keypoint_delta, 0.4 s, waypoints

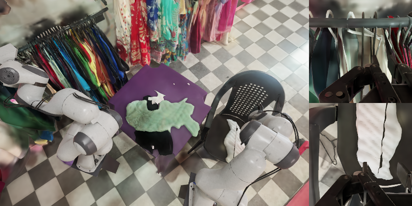R 749 1274 355, 0 100 0, -95 0 30, 50. L -741 776 618, -49 58 65, 80 1 60, 22. Camera 1292, 0 90 43, 100 0 0

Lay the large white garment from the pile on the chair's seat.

R502500503505500498496500501 L500500500496500497504500503
